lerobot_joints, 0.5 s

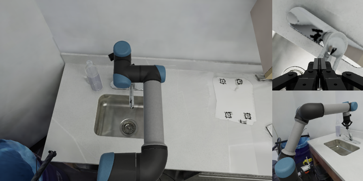R joints -180 -56 57 -96 -91 -30, 755 130 181, 10 -1 -99, 50 -86 6, 1. Camera 131 75 1252, 45 0 -89, 0 -100 0
{"j1.pos": -180.1, "j2.pos": -56.1, "j3.pos": 56.5, "j4.pos": -96.5, "j5.pos": -90.5, "j6.pos": -30.2, "grip.pos": 1}

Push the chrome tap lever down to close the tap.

{"j1.pos": -181.2, "j2.pos": -57.8, "j3.pos": 58.4, "j4.pos": -93.6, "j5.pos": -90.1, "j6.pos": -31.4, "grip.pos": 0}
